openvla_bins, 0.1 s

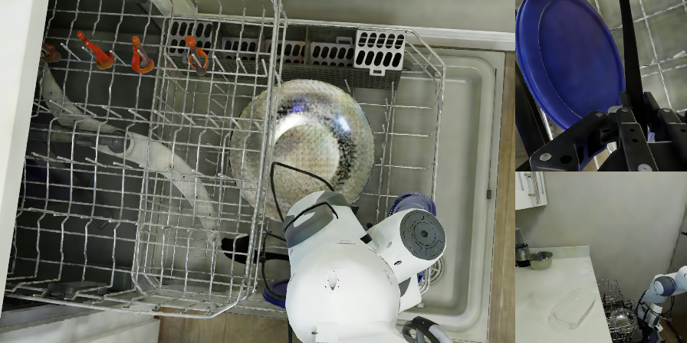R 159 181 1226, -18 29 94, 40 -85 34, 18. Camera 697, -13 -13 -98

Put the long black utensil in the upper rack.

136 129 118 130 127 132 0
